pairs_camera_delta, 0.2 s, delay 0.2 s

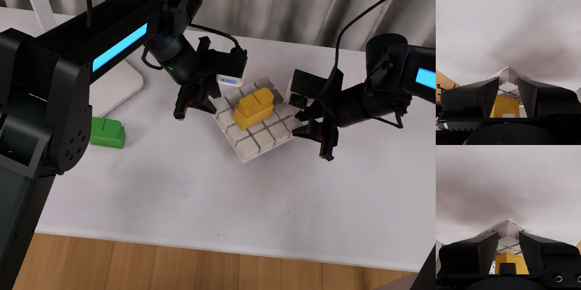R 142 -34 763, -62 23 75, -25 85 -47, 26. L -6 -74 771, 48 53 70, 25 -85 47, 26. Camera 739, 9 -47 -88

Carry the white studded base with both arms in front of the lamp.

R: position x=-5 y=+2 z=-2 rotation rx=+0.0 ry=-0.2 rz=-0.3 grip=-26 | L: position x=-6 y=+3 z=-3 rotation rx=+0.1 ry=-0.1 rz=-0.6 grip=-26
